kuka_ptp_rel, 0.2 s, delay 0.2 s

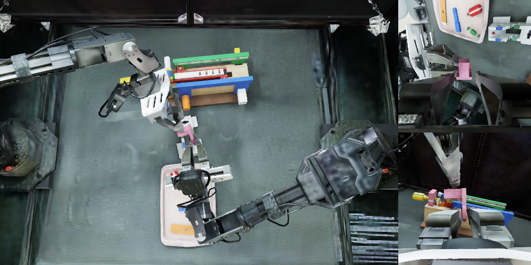R joints 25 35 -2 -77 103 114, 9 -13 189, 99 15 -6, 16 -97 21, 5. L joints 22 7 6 -41 69 -155, 38 17 226, -49 -41 -77, 84 2 -55, 29. Camera -180 -17 993, 25 -1 -97, 1 -100 1

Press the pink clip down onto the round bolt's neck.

R: GRIP(0.0)
L: PTP_REL {A1 -0.46, A2 0.44, A3 0.23, A4 -0.16, A5 -0.81, A6 0.10}
L: GRIP(30.3)
